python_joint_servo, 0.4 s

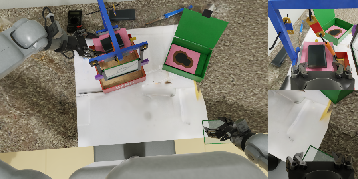R joints 10 -27 -98 131 56 -21 1, 198 -357 32, 37 18 -91, 45 -89 0, 82. L joints 126 40 -74 -95 -76 12 32, 523 108 230, 22 -66 -71, -95 -31 -1, 71. Camera 129 1 1044, 24 -2 -97, -7 -100 0
right.servo_j([0.172, -0.477, -1.706, 2.280, 0.970, -0.359, 0.021])
right.gripper.move(0.082)
left.servo_j([2.201, 0.701, -1.296, -1.658, -1.323, 0.207, 0.551])
left.gripper.move(0.071)

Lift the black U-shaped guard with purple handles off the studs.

right.servo_j([0.170, -0.479, -1.704, 2.281, 0.969, -0.360, 0.019])
right.gripper.move(0.081)
left.servo_j([2.167, 0.464, -1.246, -1.742, -1.216, 0.015, 0.693])
left.gripper.move(0.057)
